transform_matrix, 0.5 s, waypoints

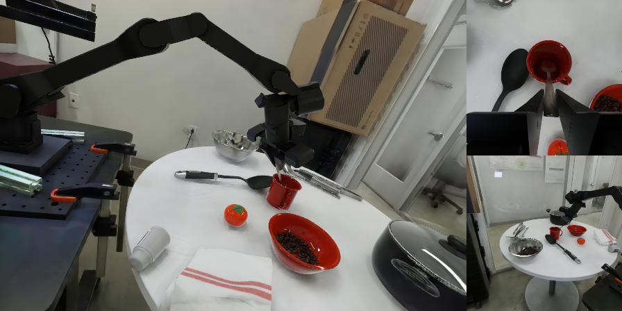R 591 -2 139, 46 16 -87, 40 -92 4, 12. Camera 273 -514 359, 31 87 -37, 93 -21 29
matrix: 0.792 0.401 0.460 0.591 0.370 -0.915 0.160 -0.002 0.485 0.043 -0.873 0.139; gripper: 0.012

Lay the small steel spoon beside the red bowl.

matrix: 0.700 0.386 0.602 0.572 0.371 -0.915 0.155 -0.028 0.610 0.115 -0.784 0.266; gripper: 0.008
